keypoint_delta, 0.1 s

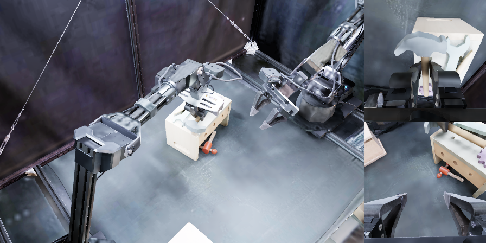R 231 747 688, -66 68 -32, -26 19 94, 63. L 52 742 695, 14 97 19, -82 0 58, 10. Camera 906, 0 74 67, 100 0 0

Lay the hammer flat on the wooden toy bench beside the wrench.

R500500500500501500500501500 L508491503514497504497497515
